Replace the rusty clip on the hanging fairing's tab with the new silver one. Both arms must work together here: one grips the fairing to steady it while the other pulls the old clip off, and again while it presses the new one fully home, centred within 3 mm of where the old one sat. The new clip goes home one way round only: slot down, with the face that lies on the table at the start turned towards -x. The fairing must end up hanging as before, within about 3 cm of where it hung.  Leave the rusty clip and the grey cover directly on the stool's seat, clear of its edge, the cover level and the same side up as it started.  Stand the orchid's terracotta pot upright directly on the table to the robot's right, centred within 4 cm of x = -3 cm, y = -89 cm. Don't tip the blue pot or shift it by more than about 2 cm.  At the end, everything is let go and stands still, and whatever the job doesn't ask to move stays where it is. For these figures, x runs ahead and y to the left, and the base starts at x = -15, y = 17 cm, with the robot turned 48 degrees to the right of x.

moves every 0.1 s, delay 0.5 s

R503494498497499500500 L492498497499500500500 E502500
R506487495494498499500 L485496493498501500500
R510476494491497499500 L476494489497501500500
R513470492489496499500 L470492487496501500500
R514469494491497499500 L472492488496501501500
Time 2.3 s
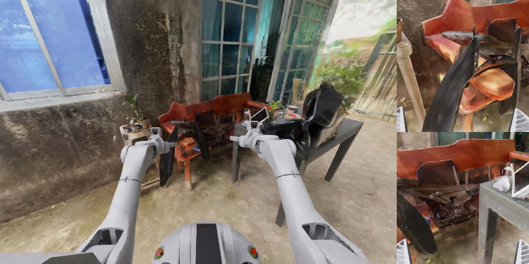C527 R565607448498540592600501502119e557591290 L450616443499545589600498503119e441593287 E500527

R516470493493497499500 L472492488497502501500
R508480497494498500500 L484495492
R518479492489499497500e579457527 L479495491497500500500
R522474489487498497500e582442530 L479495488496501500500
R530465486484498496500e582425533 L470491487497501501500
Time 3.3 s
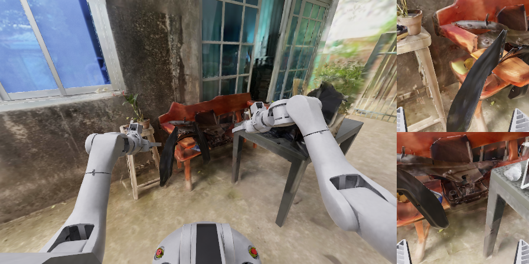C527 R566594443488561578599501514119e582574309 L428610432501554584600499500119e426588286 E500527

R502472487496509500500e527458497 L469492487496501500500
R484486485499511500500 L469492486496501500500
R485487486500512500500 L466492486496500501500
R482482486501513501500e528432486 L462493485495500502500
R477481485502514501500e515426490 L463494485495501502500
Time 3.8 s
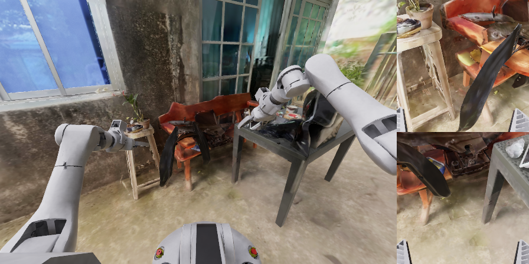C527 R571584435488577562598501518119e600549319 L415607426503559581600499497119e414582285 E500527

R473479485503514501500e503426494 L465492486496501502500
R472478486503513501500e492431498 L471492488497501501500
R473476491504510500500e485444502 L475493490497501500500
R476478496504506500500 L480494491
R481490494501504500500 L484494493498500501500
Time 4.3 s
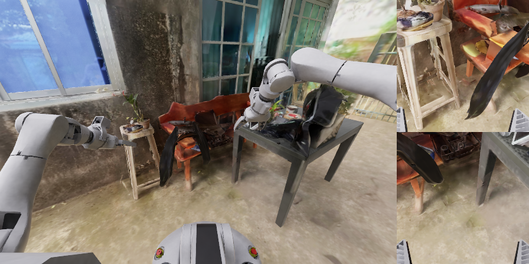C527 R564585424499583556600500502119e612526316 L398603419505565576600499495119e398568280 E500527

R487498493500504500500e486478503 L488497495e490480494
R491497496e489479501 L493498497e491482494
R491494498501502500500 L488498496
R492497497 L492500496499501500500
R493500496500502500500 L494499497
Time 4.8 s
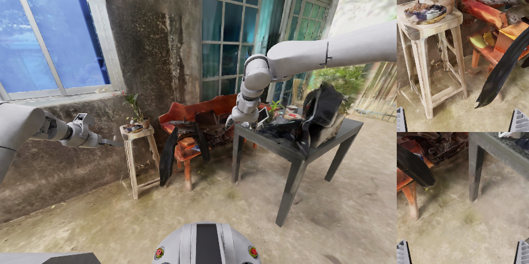C527 R552580416508583556599501484119e609502315 L385599413505569573600500494119e390557276 E500527

R493500496499502500500e489483500 L494498498
R493500496499502500500e488481500 L496498498499500500500
R493494500501502500500 L496499497e495484497
R495497499 L498499498e495484496
L493498499
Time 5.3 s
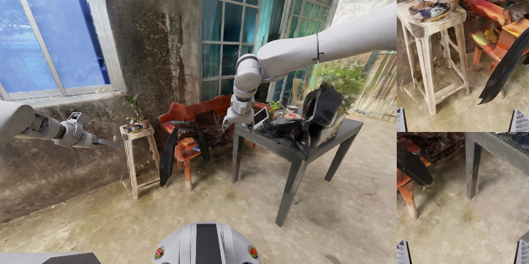C527 R549580414511583555598501480119e605495316 L381599411505570571600500493119e387551273 E500527

Re497494499 L498501499
Re497494499
R499497501
hold
hold
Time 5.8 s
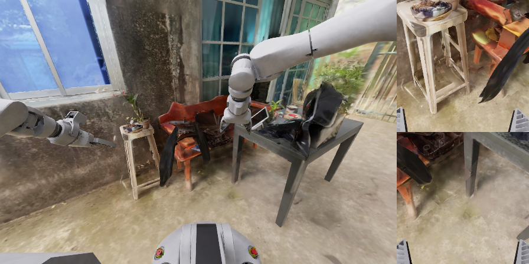C527 R546581412512583554597501477119e601491317 L379597410506570571600499493119e385546272 E500527

B505500499
B510500499
B515501499
B519501499
B520501499
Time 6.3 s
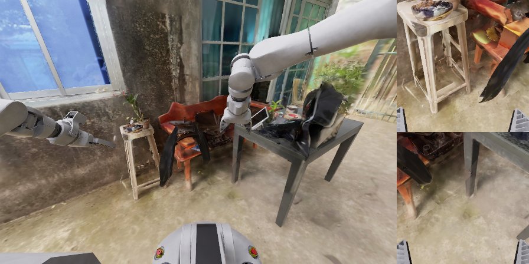C527 R546581412512583554597501477119e601489316 L379598410505570571600500493119e385545272 E500527

B521501499
B521501499
B521502499
B521502499
B522502499
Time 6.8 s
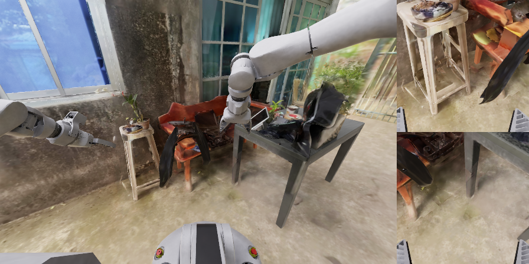C527 R541580408513583554597501475119e594489311 L374597409507570571600500491119e378545271 E500527

B522502499
B522502498
B522502498
B521503499
B521503499
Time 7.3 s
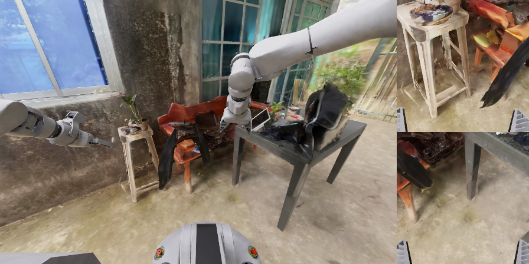C526 R543580411513583554597501475119e597489315 L377597412507570571600500491119e380545274 E500527

B521503499
B521503499
B521503499
B521502498
B521502498
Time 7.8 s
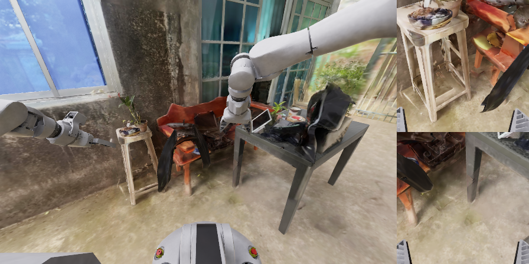C527 R544581408513583554597501475119e597490312 L377599408506570571600500491119e381546270 E500527

B521502499
B522503499
B522503499
B522503499
B522503499
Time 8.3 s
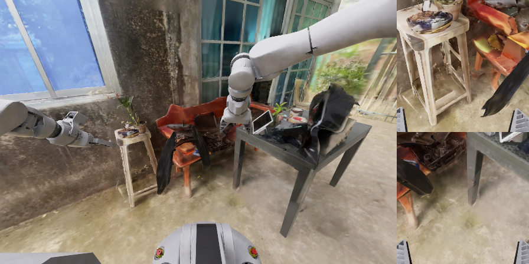C527 R543581410512583554597501476119e597490314 L377598409506570571600500492119e382546271 E500527

B521503498
B521502498
B521502499
B521502499
B521503499
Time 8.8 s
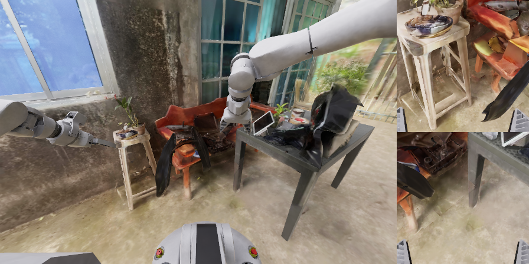C527 R543580408513583554597501476119e597489312 L376598408506570571600500492119e381545270 E500527

B521503499
B521503498
B522503499
B522502499
B522502499
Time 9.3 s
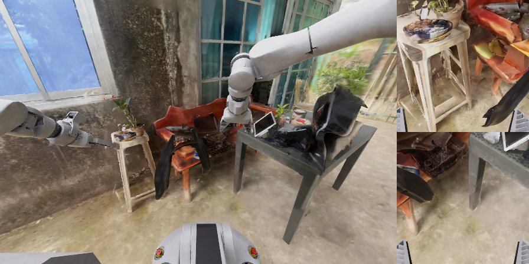C526 R545580410512583554597501476119e600489314 L379597409506570571600500492119e384545271 E500527

B522502499
B521503498
B521503498
B521503499
B521503499
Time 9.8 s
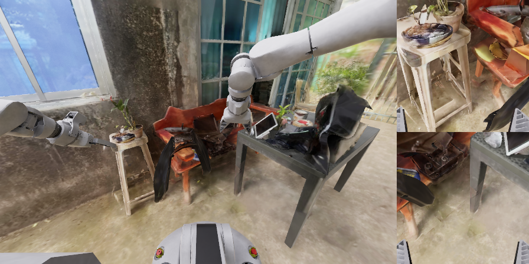C526 R543578408513583554597501475119e596487311 L376596408507570571600500491119e380543270 E500527

B521502499
B521502499
B521502499
B522503499
B522503499
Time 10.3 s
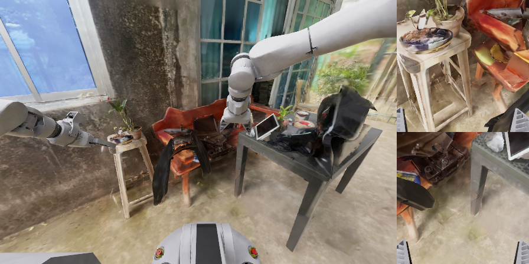C527 R543580408513583554597501476119e597489312 L377597408506570571600500492119e381545270 E500527

B522503498
B522503498
B521503499
B521502499
B521502499
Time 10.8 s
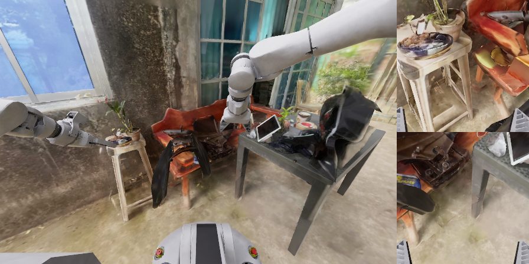C527 R544582407513583554597501475119e597491310 L377600407506570571600500491119e381547269 E500527

B521502499
B521502499
B521503499
B521503499
B521503498
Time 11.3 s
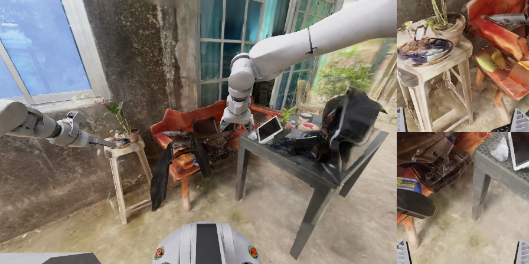C527 R543581409513583554597501476119e596489313 L376598409506570571600500492119e380546271 E500527

B522503498
B522502499
B522502499
B522502499
B521503499
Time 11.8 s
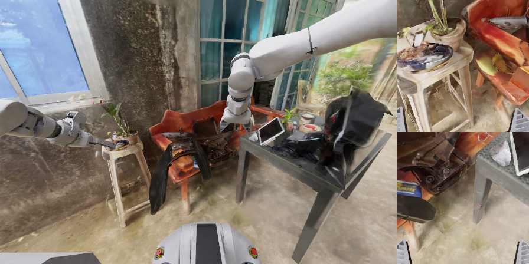C526 R541582405513583554597501475119e594490308 L374599406507570571600500491119e377547268 E500527

B521503499
B521503499
B521503498
B521502498
B521502498
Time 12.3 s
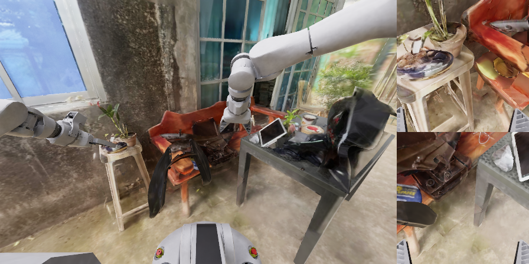C527 R543580408513583554597501475119e596489311 L377598409507570571600500491119e380546271 E500527

B521502499
B521502499
B522502499
B522503499
B522503499
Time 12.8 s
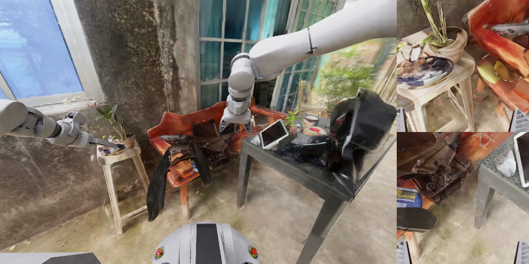C527 R544580407513583554597501475119e597489310 L377598408507570571600500491119e381545270 E500527

B522503499
B521503499
B521502499
B521502499
B521502498
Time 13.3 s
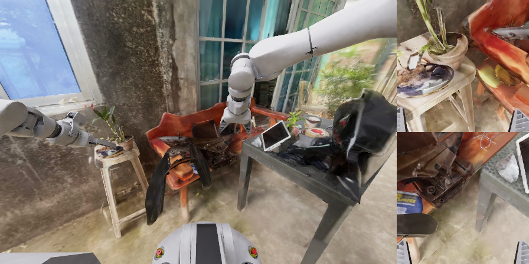C527 R543581407513583554597501475119e597490311 L377599407506570571600500491119e381546269 E500527

B521502498
B521502498
B521502499
B521503499
B521503499
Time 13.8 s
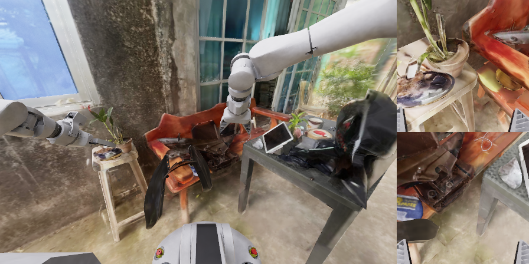C527 R545582409513583554597501475119e599491312 L379599409506570571600500491119e382547271 E500527

B522503499
B522503499
B522502499
B522502498
B521502498
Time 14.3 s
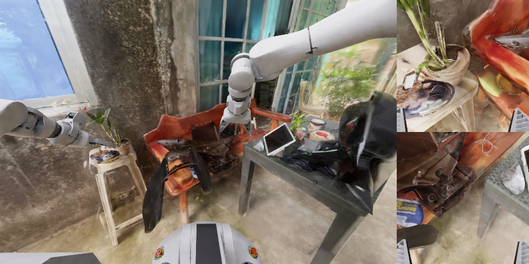C527 R543581409513583554597501476119e597490313 L376598408506570571600500492119e380546271 E500527

B521502499
B516502499
B511502499
B507502499
hold
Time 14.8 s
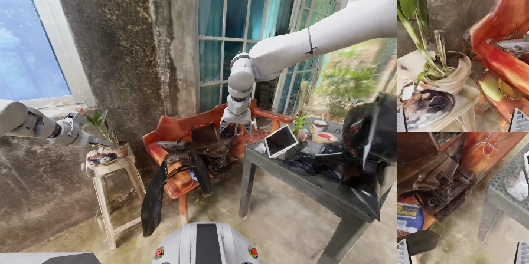C526 R539577411513583554597501476119e593486316 L372594410506570571600500492119e377542272 E500527

hold
hold
hold
L499504507500498500500
L499508514500495500500
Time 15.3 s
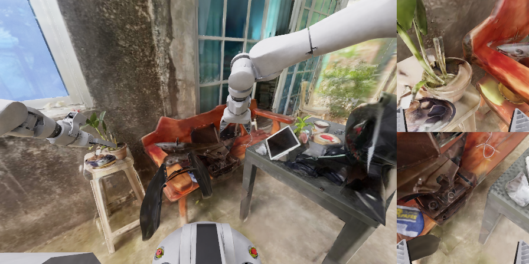C527 R544580409513583554597501476119e597488313 L377597409506570571600500492119e382545271 E500527

L498512524500492500500
L499516530500490500500e513510528
L501513529500491499500e512506526
L500508527501492499500
L500507525502493499500
L501508521501494499500
L501507517500495500500
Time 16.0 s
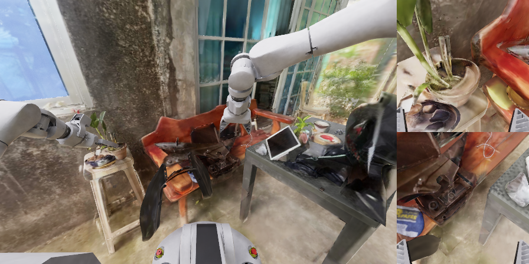C527 R544580409513583554597501476119e597488313 L376601413501571570600500498119e384548276 E500527

L501504515501496500500e505496511
L500502511e501493506
L496499507501497500500
L498500507
L502502507500498500500
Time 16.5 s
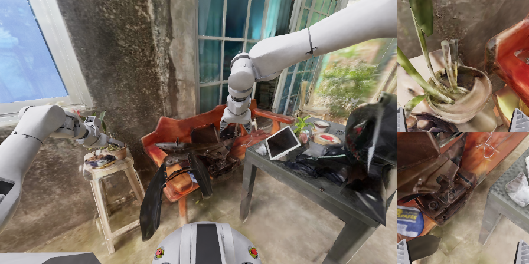C527 R544580409513583554597501476119e597488313 L375609425491571570599499513119e390552287 E500527

L500502507
L500502507500498500500e501493506
L499501507e500493505
L496497505
L499497503
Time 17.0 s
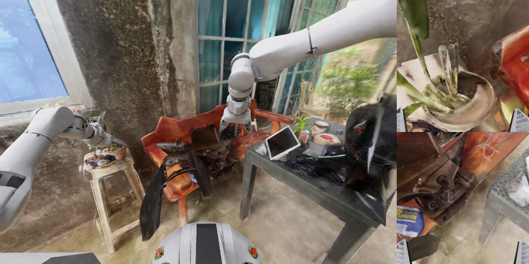C527 R544580409513583554597501476119e597488313 L375611430487571569598499518119e392551291 E500527

hold
hold
hold
hold
hold
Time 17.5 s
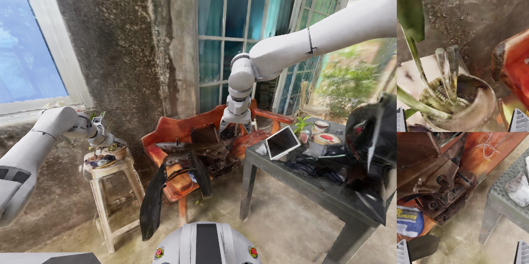C527 R544580409513583554597501476119e597488313 L375612433486571569598499521119e393549294 E500527

hold
L499503502
L498505504
L498508508
L497511511501499500500
L497512511
L498511510
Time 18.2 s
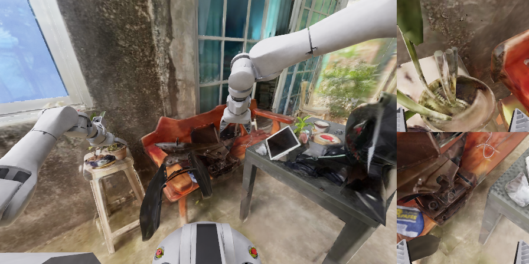C527 R544580409513583554597501476119e597488313 L375612433486571569598499521119e393549294 E500527

L499507508
L499503506
L500501503500500500491
L500499501500500500491
L500499501500500500483
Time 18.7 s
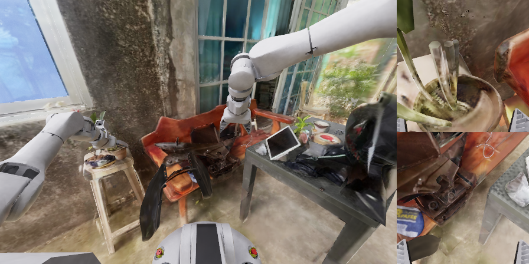C527 R544580409513583554597501476119e597488313 L374618437485571569598500521119e395549297 E500527

L500500500500500500483
L500500500500500500483
L500500500500500500491
L500500500500500500491
L500500500500500500491
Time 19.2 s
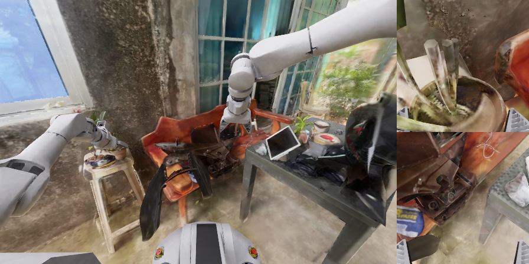C527 R544580409513583554597501476119e597488313 L373620439485571569598500521108e397548299 E500527

hold
L500497500
L500494500
L502483500
L503471501
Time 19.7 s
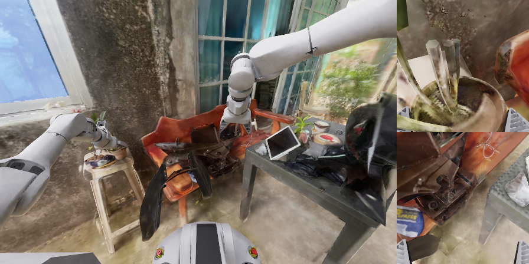C527 R544580409513583554597501476119e597488313 L373620439485571569598500521107e397547300 E500527

L509458501
L513451500
L521452500
L529456499501502500490
L536469498501505499490e498494500
L537480498501505499490e497495499
L526484497500503501490
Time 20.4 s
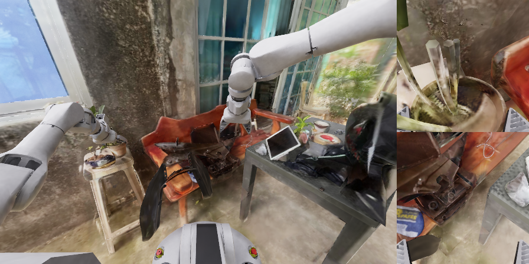C527 R544580409513583554597501476119e597488313 L376608438485571568598500522107e396545300 E500527

L529488496500504501490
L537489497501505500490
L539492496500506499490e502502501
L524496497500504499490e497494499
L518491498501502500490
